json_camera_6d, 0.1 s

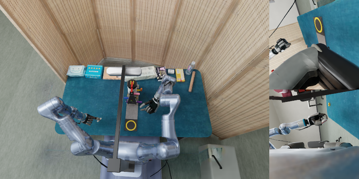R 50 144 1133, -98 18 4, 14 58 80, 39, tips -11 99 123, -23 128 146, -29 85 92, -45 83 82, -60 78 70. L -291 241 1197, 92 11 37, -38 18 91, 41, tips -2 90 120, 16 123 145, 19 65 66, 34 65 59, 50 71 53. Camera 1322, 0 -46 -89
{"right": {"position": [0.050, 0.144, 1.133], "rotation": [-0.122, -0.794, 0.596, 0.140, 0.581, 0.802], "gripper": 0.039, "thumb": [-0.011, 0.099, 0.123], "index": [-0.023, 0.128, 0.146], "middle": [-0.029, 0.085, 0.092], "ring": [-0.045, 0.083, 0.082], "little": [-0.060, 0.078, 0.070]}, "left": {"position": [-0.291, 0.241, 1.197], "rotation": [-0.038, 0.977, -0.210, -0.383, 0.180, 0.906], "gripper": 0.041, "thumb": [-0.002, 0.090, 0.120], "index": [0.016, 0.123, 0.145], "middle": [0.019, 0.065, 0.066], "ring": [0.034, 0.065, 0.059], "little": [0.050, 0.071, 0.053]}}

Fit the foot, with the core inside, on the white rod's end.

{"right": {"position": [0.043, 0.154, 1.128], "rotation": [-0.057, -0.750, 0.659, 0.103, 0.652, 0.751], "gripper": 0.047, "thumb": [-0.011, 0.099, 0.123], "index": [-0.023, 0.128, 0.147], "middle": [-0.029, 0.085, 0.092], "ring": [-0.045, 0.083, 0.082], "little": [-0.060, 0.078, 0.070]}, "left": {"position": [-0.267, 0.231, 1.191], "rotation": [-0.056, 0.963, -0.264, -0.299, 0.236, 0.925], "gripper": 0.000, "thumb": [-0.002, 0.090, 0.120], "index": [0.016, 0.123, 0.145], "middle": [0.019, 0.065, 0.066], "ring": [0.034, 0.065, 0.059], "little": [0.050, 0.071, 0.053]}}
